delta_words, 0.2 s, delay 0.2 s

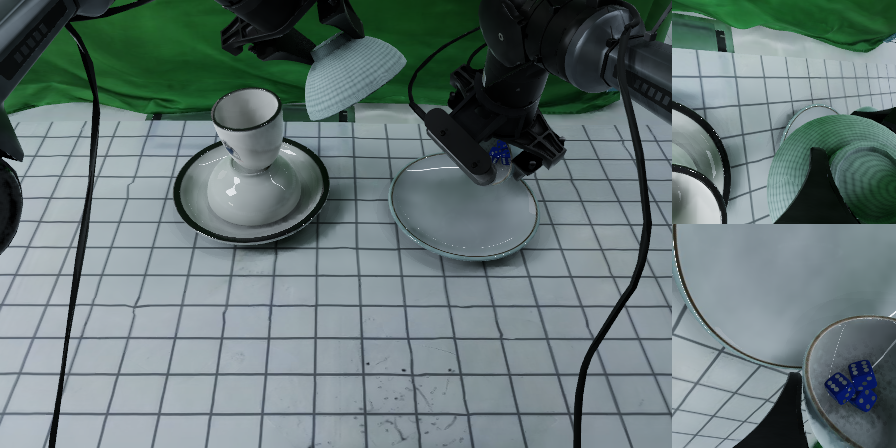R 193 424 503, 16 92 35, -62 -19 76, 72. L -1 295 515, 60 70 39, 79 -60 -14, 49. Camera 505, 1 74 67, 100 -1 0

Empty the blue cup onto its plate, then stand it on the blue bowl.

R left 11 down 17 near 4 tipaway 10 ccw 2 tipright 12 close 41 L right 0 close 42
